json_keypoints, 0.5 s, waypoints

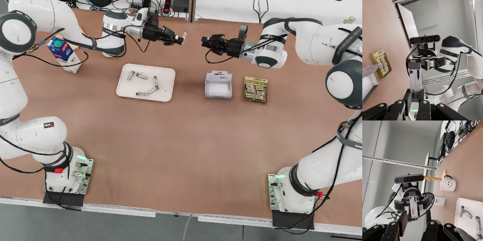R 549 -64 289, 26 96 -10, 17 -15 -97, 35. L 542 47 289, -21 -98 -6, -25 -1 97, 16. Camera -210 -8 1085, 41 2 -91, 9 -100 2
{"right": {"points": [517.2, -179.3, 301.0, 544.4, -60.1, 315.7, 553.5, -68.2, 262.4]}, "left": {"points": [567.4, 163.8, 296.8, 537.8, 46.6, 306.8, 546.8, 46.9, 271.9]}}

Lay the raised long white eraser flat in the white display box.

{"right": {"points": [529.6, -148.3, 299.7, 556.4, -31.2, 327.1, 569.4, -34.7, 273.4]}, "left": {"points": [574.1, 158.1, 296.8, 551.4, 40.3, 306.8, 556.4, 39.3, 287.4]}}
